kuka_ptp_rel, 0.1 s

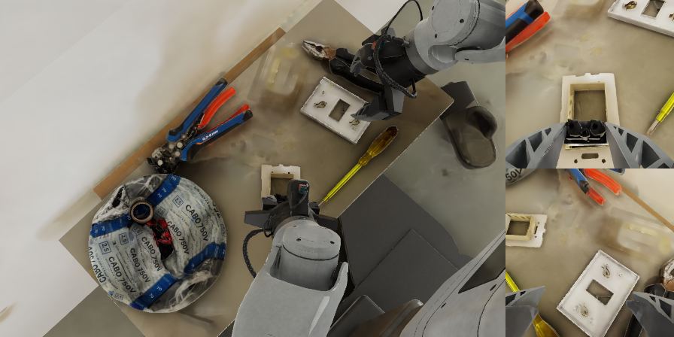R joints -83 -27 40 -95 39 22 13, 333 -250 127, 35 37 -86, 72 -70 -1, 78. L joints 71 -65 -8 -82 -39 24 27, 299 -37 55, 47 -36 -81, -73 -67 -13, 32. Camera 133 201 1113, 22 -22 -95, -70 -72 0

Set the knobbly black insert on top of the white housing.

R: GRIP(78.7)
L: PTP_REL {A1 -0.09, A2 0.41, A3 -0.46, A4 0.21, A5 -0.94, A6 -0.54, A7 -1.45}
L: GRIP(0.0)
